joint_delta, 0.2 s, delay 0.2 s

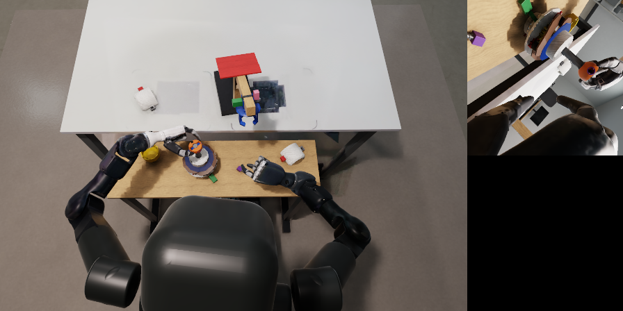R joints -29 -35 52 16 -89 -7 -65, 385 -67 70, 56 76 -33, -38 59 72, 26, tips -1 90 168, 6 138 173, -6 102 117, -26 105 118, -44 107 116. L joints -37 41 -31 3 -11 12 -37, 435 108 102, -28 -81 -52, 94 -33 0, 46, tips -6 74 182, -5 140 187, 9 98 122, 27 101 123, 45 104 119. Camera 12 -37 1085, 37 1 -93, 4 -100 0

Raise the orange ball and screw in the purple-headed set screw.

R461467551484391532539506t500500500i500500500r500500500l500500500 L500500500500500500500484t500499500i500500500
